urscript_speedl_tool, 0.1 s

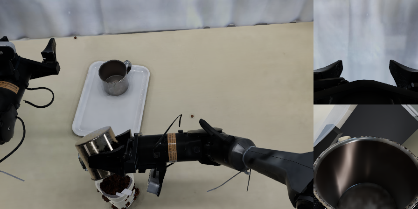R -113 589 207, -100 8 -4, -4 -75 -66, 79. L -281 530 439, 4 17 98, -100 0 4, 99. Camera 820, 0 88 48, 100 0 0

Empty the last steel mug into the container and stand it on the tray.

speedl(in_tool([-0.006, 0.002, -0.001, 0.03, 0.00, 0.05]), a=5) # right
rq_move(159) # right
speedl(in_tool([0.000, 0.000, 0.000, 0.00, 0.00, 0.00]), a=5) # left
rq_move(1) # left
